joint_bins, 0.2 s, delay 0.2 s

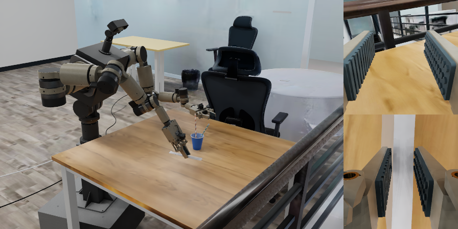R joints 24 93 119 66 72 -20 -69, 577 -190 68, 48 14 -87, -13 -97 -22, 17. L joints -122 -91 105 -87 -88 28 93, 603 192 141, 73 -68 7, -67 -73 -16, 40. Camera 1062 -1740 869, -32 88 -34, 94 34 0

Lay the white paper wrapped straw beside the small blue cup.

107 160 137 87 140 94 128 49 128 128 128 128 128 128 128 135
